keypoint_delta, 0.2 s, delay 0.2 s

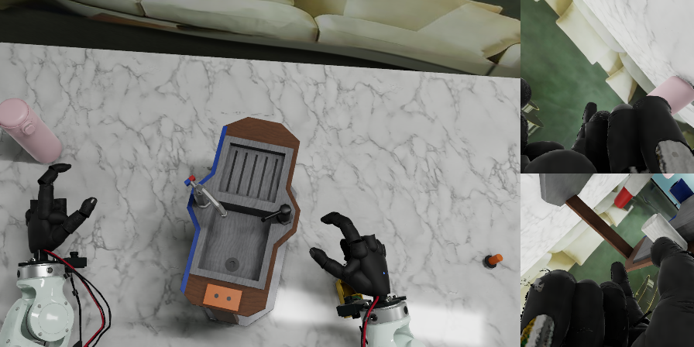R 108 949 224, -92 -17 36, -37 0 -93, 44, tips 5 -123 192, 6 -174 190, -10 -138 116, 10 -132 107, 20 -121 92. L -339 992 329, 76 -11 64, -64 4 77, 70, tips -27 113 196, -21 198 201, -10 135 108, 3 134 100, 19 124 92. Camera 1122, 0 94 34, 100 0 0

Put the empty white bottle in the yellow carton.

R500500500502500504498500496t500500500 L544487507548495459507497456t506505500i505494500
